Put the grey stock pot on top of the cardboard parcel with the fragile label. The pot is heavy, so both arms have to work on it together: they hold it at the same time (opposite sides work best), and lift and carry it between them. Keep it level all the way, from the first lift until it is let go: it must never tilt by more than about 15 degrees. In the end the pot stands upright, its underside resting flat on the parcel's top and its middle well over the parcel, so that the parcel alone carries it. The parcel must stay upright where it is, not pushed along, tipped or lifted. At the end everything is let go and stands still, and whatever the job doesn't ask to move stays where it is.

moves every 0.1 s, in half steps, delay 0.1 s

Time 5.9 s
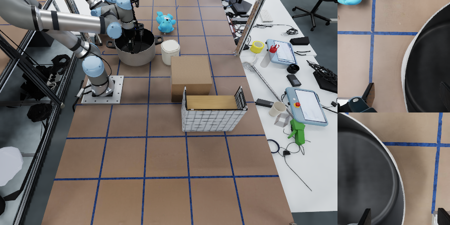C559 R440707499500600500505500400088 L437707573524597501505500400087

hold
hold
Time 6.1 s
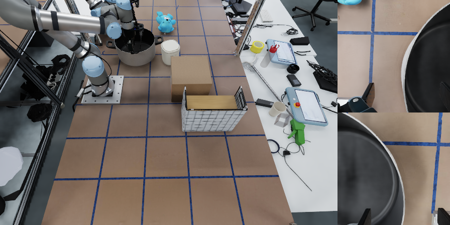C559 R440707499500600500505500400088 L437707573524597501505500400087

hold
R500508500500500500460 L498510500500500500460
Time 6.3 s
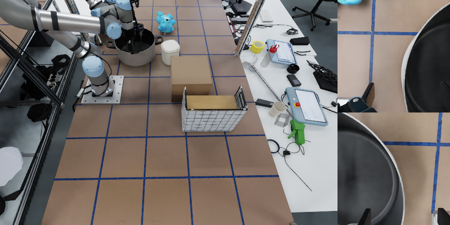C559 R440707499500600500505500400088 L437707573524597501505500400087

R500518500500500500460 L498520500500500500460
R500526500500500500460 L498528500500500500460
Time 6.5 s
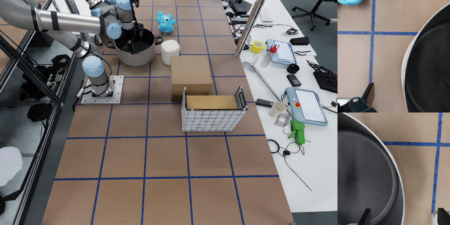C559 R440707499500600500505500400088 L437707573524597501505500400087

R498530500 L498532500
R498532500500500502463 L498530500500500500471
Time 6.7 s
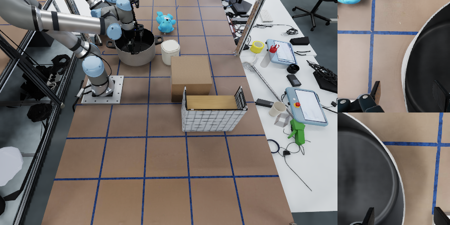C559 R440708499500600500505500400073 L437708573524597501505500400066

R498530500500500502478 L498530500500500500484
R498528500500500502493 L498526498
